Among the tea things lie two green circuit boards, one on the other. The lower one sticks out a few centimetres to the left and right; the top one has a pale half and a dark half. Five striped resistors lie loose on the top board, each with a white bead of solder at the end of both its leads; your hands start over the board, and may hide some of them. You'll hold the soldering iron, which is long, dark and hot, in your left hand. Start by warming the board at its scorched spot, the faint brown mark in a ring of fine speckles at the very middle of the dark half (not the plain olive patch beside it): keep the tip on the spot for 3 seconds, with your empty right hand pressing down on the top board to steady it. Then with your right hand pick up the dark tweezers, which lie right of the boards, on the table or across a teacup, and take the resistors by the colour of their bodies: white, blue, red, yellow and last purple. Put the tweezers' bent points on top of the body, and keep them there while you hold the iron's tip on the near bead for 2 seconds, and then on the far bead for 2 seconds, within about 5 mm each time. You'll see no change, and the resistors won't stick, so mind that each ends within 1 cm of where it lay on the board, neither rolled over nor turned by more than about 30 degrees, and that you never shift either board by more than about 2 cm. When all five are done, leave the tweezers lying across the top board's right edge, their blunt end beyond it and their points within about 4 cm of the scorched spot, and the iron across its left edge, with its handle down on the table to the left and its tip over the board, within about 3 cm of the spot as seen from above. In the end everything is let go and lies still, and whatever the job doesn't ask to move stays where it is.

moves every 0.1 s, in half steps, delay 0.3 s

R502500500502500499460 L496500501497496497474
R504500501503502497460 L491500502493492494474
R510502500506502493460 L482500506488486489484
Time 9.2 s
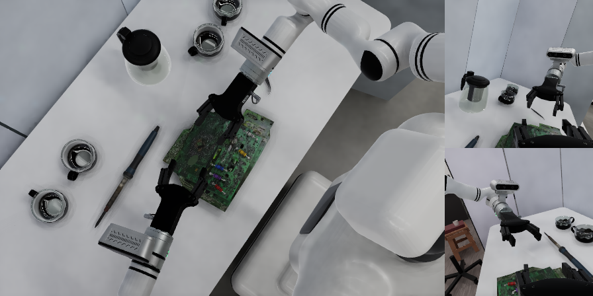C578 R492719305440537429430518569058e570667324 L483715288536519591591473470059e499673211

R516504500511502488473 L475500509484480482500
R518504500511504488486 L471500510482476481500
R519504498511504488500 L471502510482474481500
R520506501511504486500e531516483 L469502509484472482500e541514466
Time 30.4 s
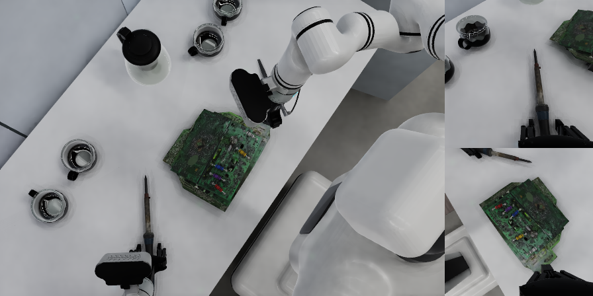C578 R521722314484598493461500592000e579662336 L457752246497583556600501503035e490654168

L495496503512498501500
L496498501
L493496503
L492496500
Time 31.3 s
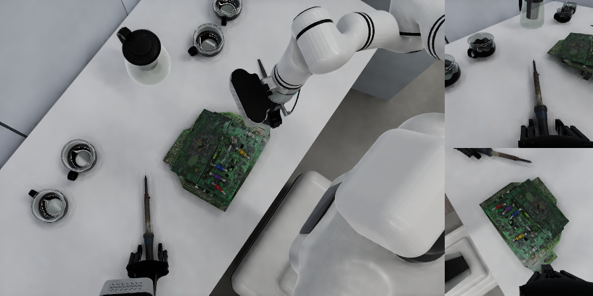C578 R521722314484598493461500592000e579662336 L457751246496572570600500506035e499660168

hold
hold
hold
L498502500500500500465
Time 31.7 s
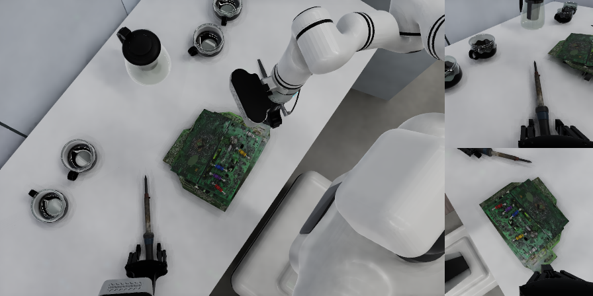C578 R521722314484598493461500592000e579662336 L457751246496572570600500506035e499660168

L498500500500500500465
L500500500500500500478
L501500502500500500483
L501500502500500500483
L502500500500500500483
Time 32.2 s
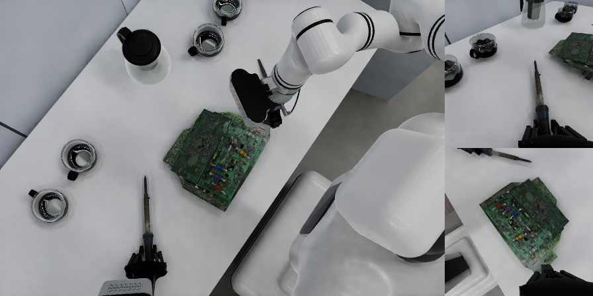C578 R521722314484598493461500592000e579662336 L457751246495572569600500506018e499660168

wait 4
L500486500
L500474500
L500452500498502501490
R498502500 L502436500496504501490
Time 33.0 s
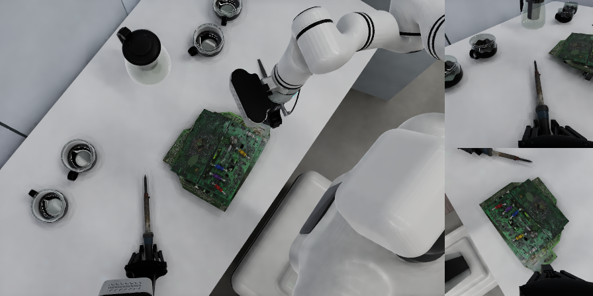C578 R521722314484598493461500592000e579662336 L457750246495572570600500507018e498659167

L498448500495506503490
R492508500 L501452504489510504490
R482516498500496502500 L508442516483516504490
R484514496 L501446521488518507490
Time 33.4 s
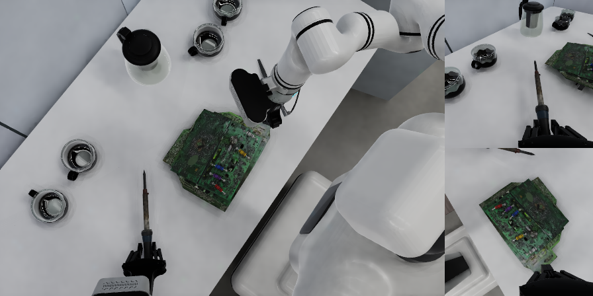C578 R521722314484598493461500592000e579662336 L457740247497573568600500505018e495652162

R476520496 L503458521483522510490e449458515
R464530498500496502500 L515460530476524507490e434454536
R456534496499496504500 L515452549475532511490
R458534496497496503500 L513458548473532510490
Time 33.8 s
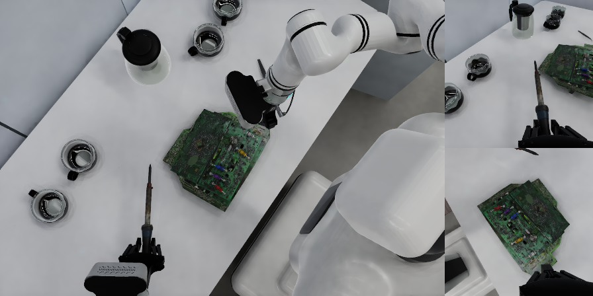C578 R517726315484598493460500591000e577663336 L460731250502581559600500496018e485642163

R458534494497496503500e480494499 L518460556473532510490
R458534494497496503500 L519460560473532510490
R474518498 L511474542486520507490
R478518497 L509480539488516505490
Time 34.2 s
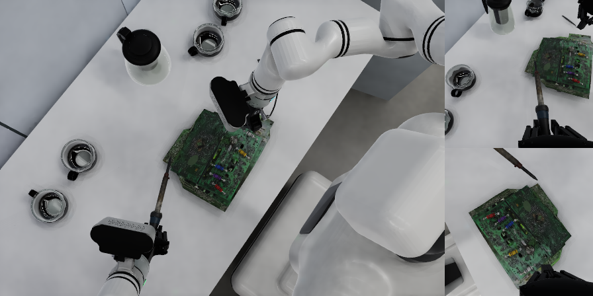C578 R509733314482598491457500590000e574663334 L464723259508591541597502476018e472634175

R472522496500498502500 L513486532483514504490
R472520496 L518478547487518503490e483498582
R475518494500496502500 L512496529489512502490e492506560
R479518495e485488505 L509508523494508501490
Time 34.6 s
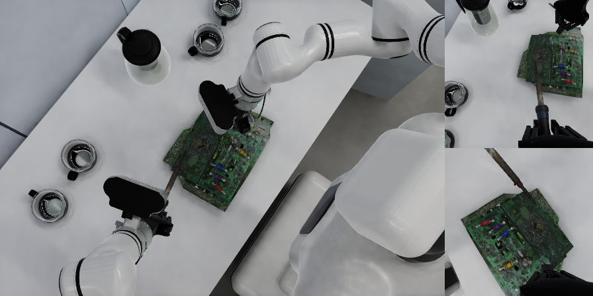C578 R503738314481598490455500589000e571662334 L467718267510595528593502463018e465631190

R482514496498498501500e488488507 L505510515496506501490
R483510502 L503508513498504501490
R487508503 L502506511498504501490
R488506497500498502500 L501508506
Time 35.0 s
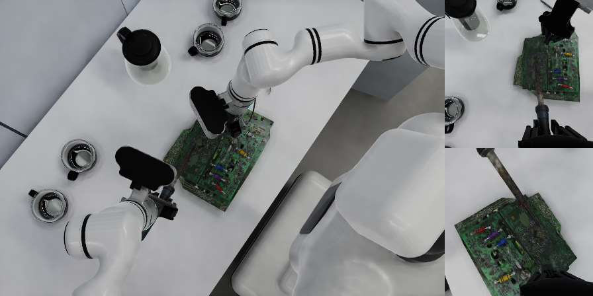C578 R499741313480597489453500588000e568661333 L469719271511597522590500457018e463631200

R491506496 L499510504
R493508496 L500512502
R493506496e492490508 L500512502
R495502495e495490511 L500508500
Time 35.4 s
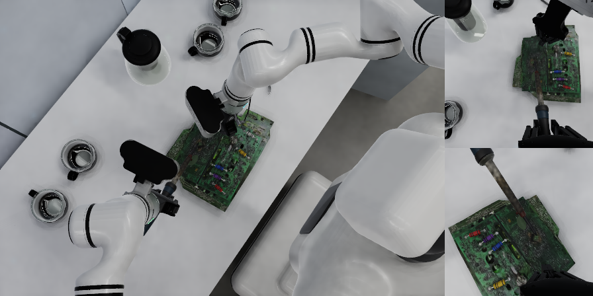C578 R497743314479597489453500588000e566660333 L470721272511597520589500455018e463632203

R497498503
hold
hold
hold
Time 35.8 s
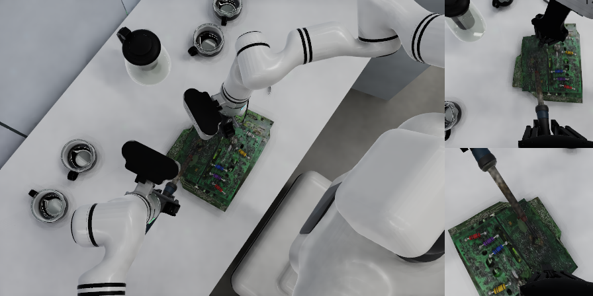C578 R496744313479597489453500588000e565659333 L470722272511597520589500455018e464633203

R500506502
R500510502
R500514498 L498506500
R501516496 L499512498
R503514497 L500514498
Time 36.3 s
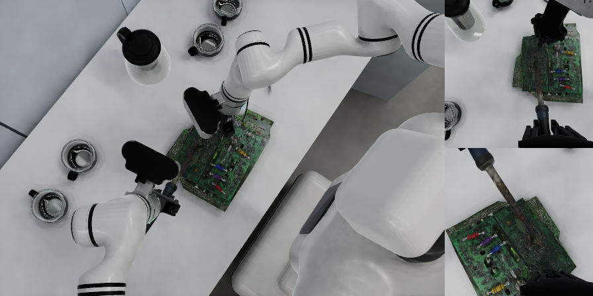C578 R496745314479597489453500588000e565659333 L470722272511597520589500455018e464633203

R502510499 L500514500
R501508496e498494508 L500512500
R501506496e498492510 L500512500
R502504499 L500512500
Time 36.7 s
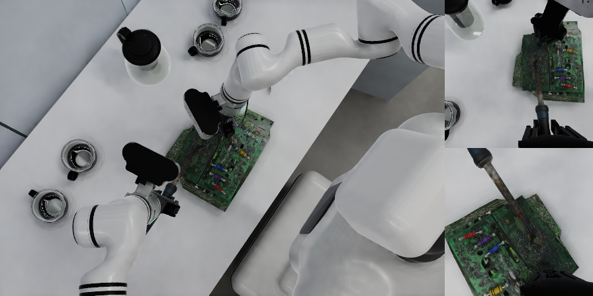C578 R496747314479597489453500588000e565659333 L470725272510597520589500455018e464634203

R502504500 L500508500
R502504500 L502504500
R504504501
R504504501
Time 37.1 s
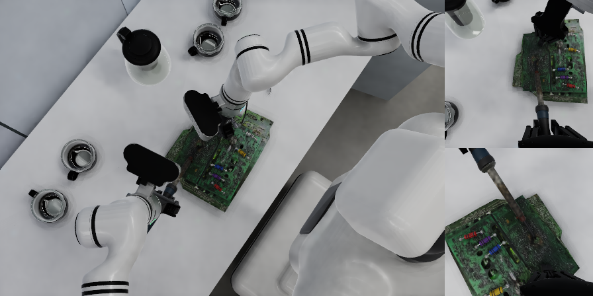C578 R496747314479597489453500588000e564658334 L469727272510597521589500455019e464635203

R504504499
R504504499
R504504501
R504504501
R504504499
R504504499
R504504499
R504504501
R504504501
R504504499
R504504499
R504504501
R504504501
R504504499
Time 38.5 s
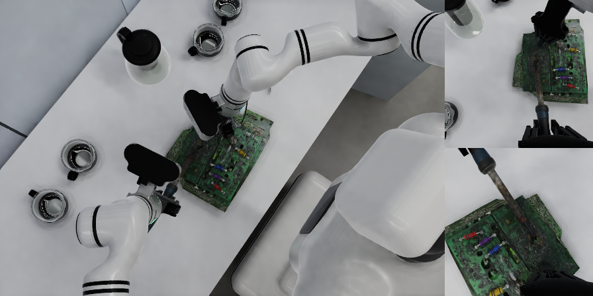C578 R496747314479597489453500588000e564658334 L470727272510597521589500455019e464635204

R504504499
R504504501
R504504501
R504504499
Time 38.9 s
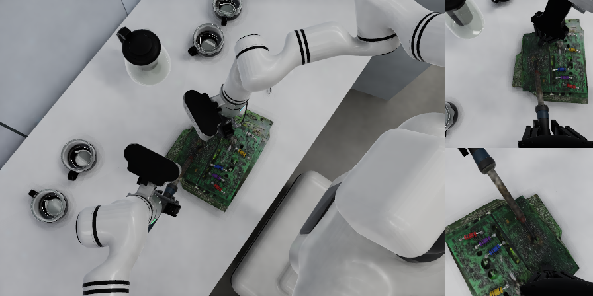C578 R496747314479597489453500588000e564658334 L470727272510597521589500455019e464635204

R504504499
R504504501
R504504501
R504504499
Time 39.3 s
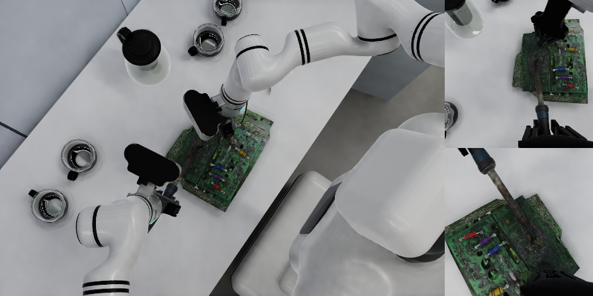C578 R496747314479597489453500588000e564658334 L470727272510597521589500455019e464635204

R504504499
R504504501
R504504501
R504504499
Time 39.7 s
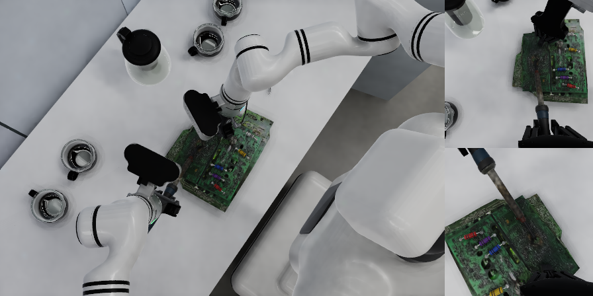C578 R496747314479597489453500588000e564658334 L470727272510597520589500455019e464635204

R504504499
R504504501
R504504501
R504504499
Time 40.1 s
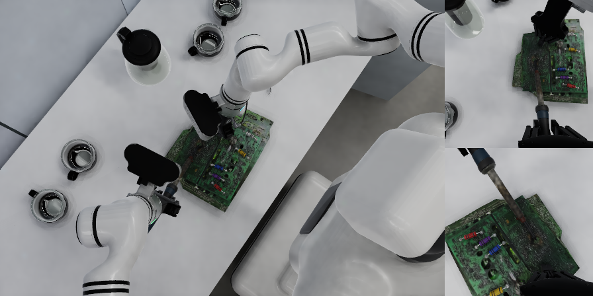C578 R496747314479597489453500588000e564658334 L470727272510597520589500455018e464635204

R504504499
R504504501
R504504501
R504504499
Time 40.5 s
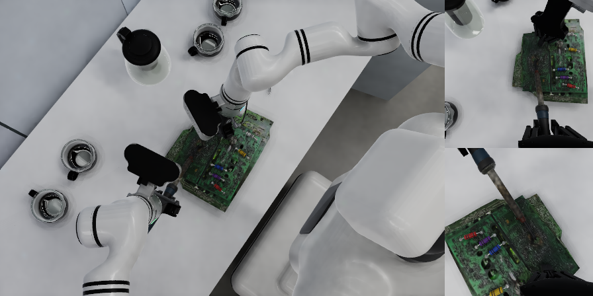C578 R496747314479597489453500588000e564658334 L470727272510597520589500455019e464635204

R504504499
R504504501
R504504501
R504504499
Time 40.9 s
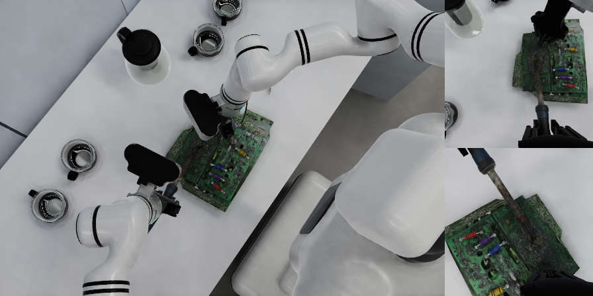C578 R496747314479597489453500588000e564658334 L470727272510597520589500455019e464635204

R504504499
R504504501
R504494501500496500523 L498494500
R504484499500494500523 L498488500
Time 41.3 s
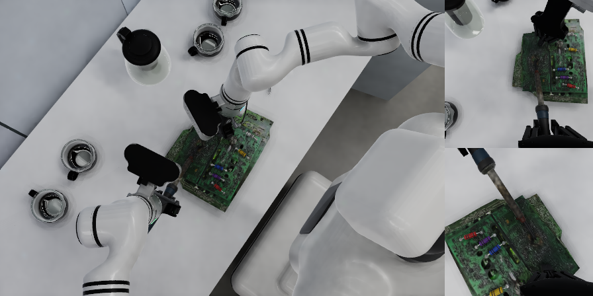C578 R496747314479597489453500588000e564658334 L470727272510597520589500455019e464635203

R509470506500484498518 L500472502
R511462515500476498500 L499458506
R517470531502470500500 L496452507
R527482541502466500500 L497452505
R536490548502466499500 L497452505
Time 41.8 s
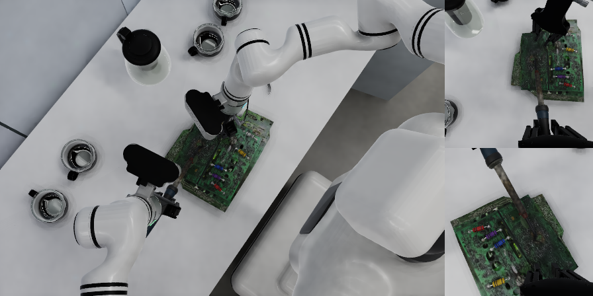C578 R497742315481597486443500582022e565656337 L470723272511597520589499455019e464633203

R536492549502466499500 L497454505
R538494550502464499500 L497464503
R536492549502464499500 L499474506
R536492549500466498500 L499486504
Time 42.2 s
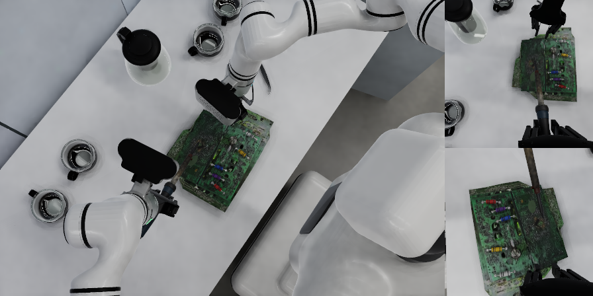C578 R503739323485597483422499562023e568651343 L470714271511597520589499455019e463628203

R534492549500466498500 L499492506
R534492549502464499500 L499496504
R534492547502464499500 L499496506
R534496547502464499500 L499496506
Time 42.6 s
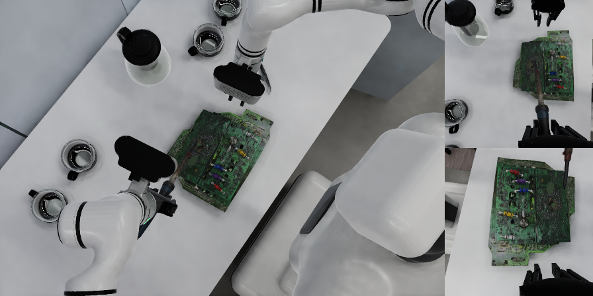C578 R511738332491598481407499538023e570647347 L470711271511597520589499455019e462626202

R533500545502464499500 L499496506
R532506540502466499500 L499498504
R527508535502470499500
R521506525500480498500
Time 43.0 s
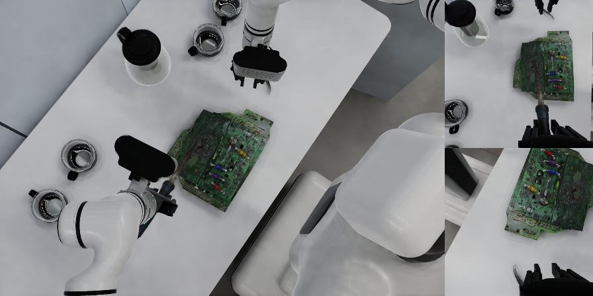C578 R518737342497598481400499509023e571644350 L470711272511597520589500455019e462626202

R516506520500484498500
R514506518500484498500
R513504513500486498500
R508504508500488500500
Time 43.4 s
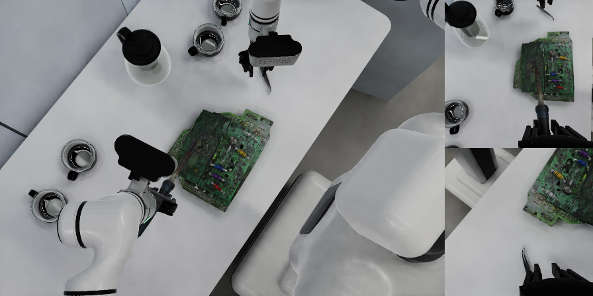C578 R522739348501598482400499491023e570643350 L470711272511597520589500455019e462626203

R508504508500490500500
R507504506
R506504508500494500500
R506504508500492500500
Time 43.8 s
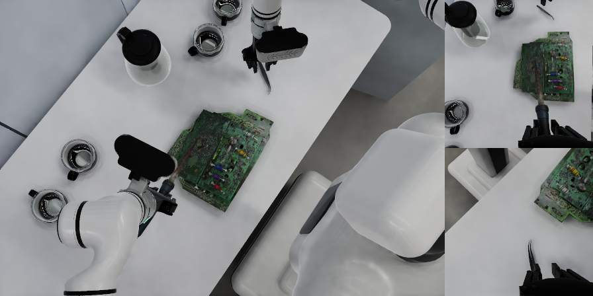C578 R524740351503598482402500482023e570643350 L470711272511597520589500455019e462626203

R508504510502492499500
R503502505
hold
hold
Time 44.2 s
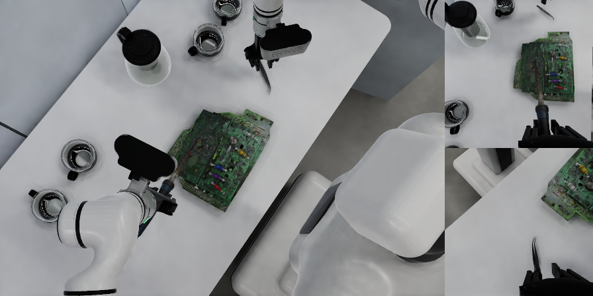C578 R526740352504598483403500477023e569643350 L470711272511597520589500455019e462626203

hold
R501514496
R503528495
R504538493
R506538493498498500500
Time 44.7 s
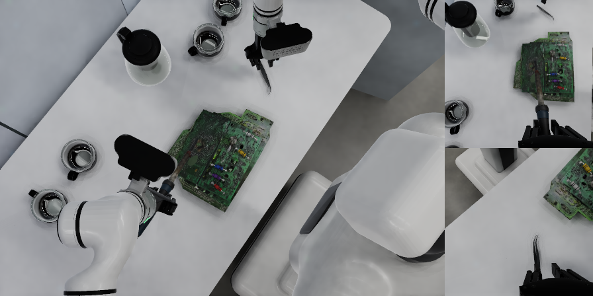C578 R526741353504599484403501476023e569643349 L470711272511597520589500455019e462626203

R504532491
R500524492
R499520494
R499516496
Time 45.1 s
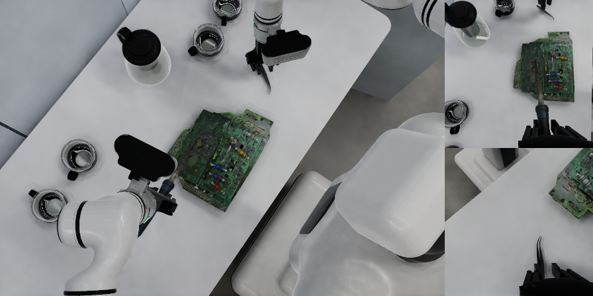C578 R527748352505598483403501475023e567646347 L470711272511597520589500455019e462626203

R499514494
R499512496
R501512496
R499512496
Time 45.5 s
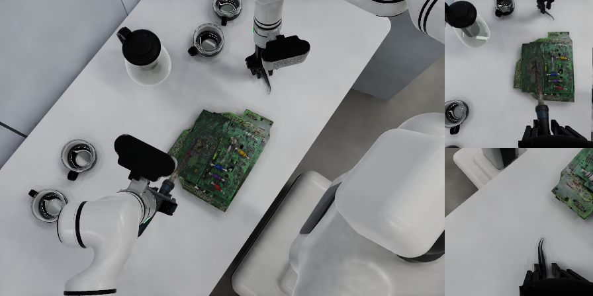C578 R527752351505598483403500475023e566647345 L470711272511597520589500455019e462626203

R499510496
R499506498
R499502498
R499502498
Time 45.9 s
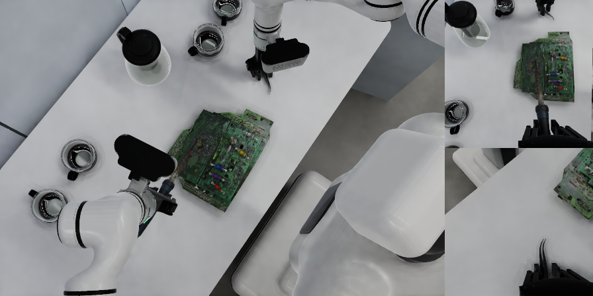C578 R527754351505598483403501475023e565648344 L470711272511597520589500455019e462626203

R499502498
R499502498
R499502498
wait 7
R499502498500500502477
R499500498500500502477
R502498499500500500488
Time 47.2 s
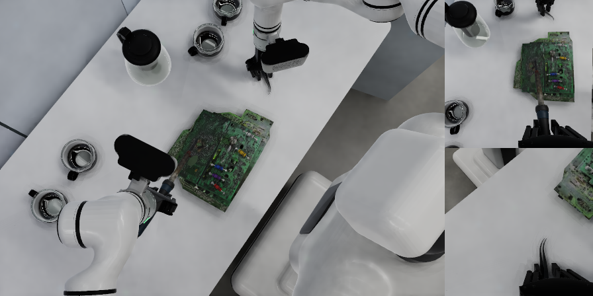C578 R527754351505598483403501475022e564648344 L470711272511597520589500455019e462626203

R502498500500500500490
R501498502500500498490
R501498502500500500490
R497498497
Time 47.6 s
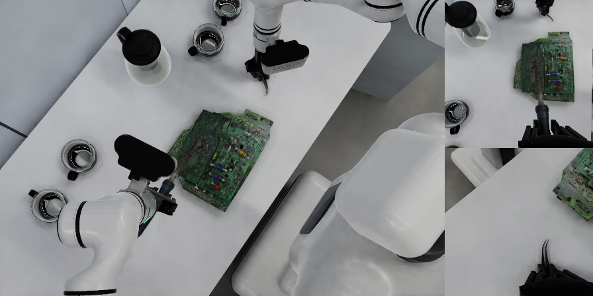C578 R527754350504598483403500475011e565649344 L470711272511597520589500455019e462626203

hold
hold
hold
R500500502500500500514
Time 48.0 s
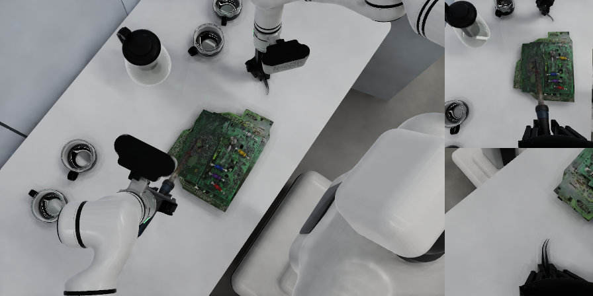C578 R527754350504598483403500475011e565648344 L470711272511597520589500455019e462626203

R500500502500500500507
hold
hold
hold
hold
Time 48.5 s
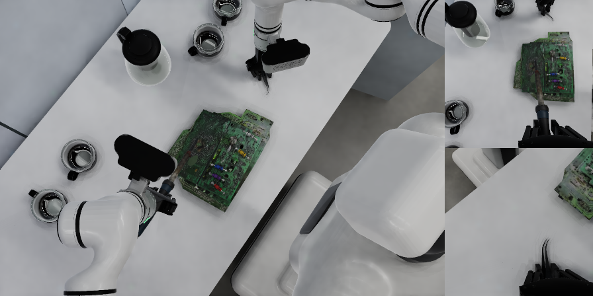C578 R527754351505598483403500475018e565648344 L470711272511597520589500455019e462626203

hold
R500498498
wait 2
R503498503
hold
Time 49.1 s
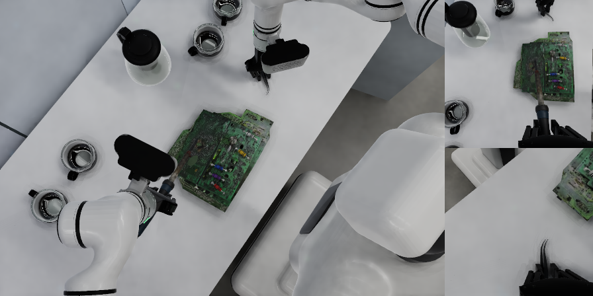C578 R526754350504598483403500475017e565648344 L470711272511597520589500455019e462626203

hold
hold
hold
R500500500500500500482
